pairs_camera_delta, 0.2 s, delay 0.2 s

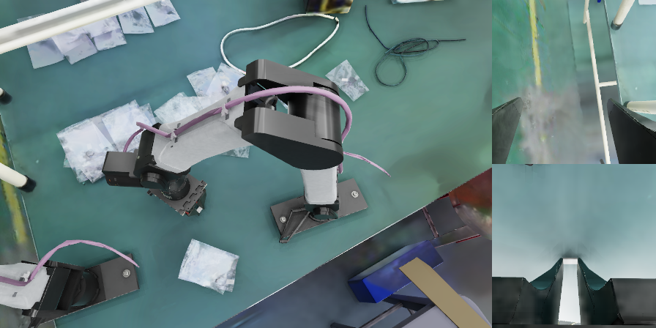R -112 99 711, 0 37 93, 57 -76 31, 14. L -672 -22 419, -30 -52 80, 94 -30 16, 87. Camera 709, 1 -38 -92

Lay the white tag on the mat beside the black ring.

R: position x=-44 y=-12 z=-35 rotation rx=-0.2 ry=-1.8 rz=+0.8 grip=-6 | L: position x=+0 y=+0 z=+0 rotation rx=+0.0 ry=-0.1 rz=+0.1
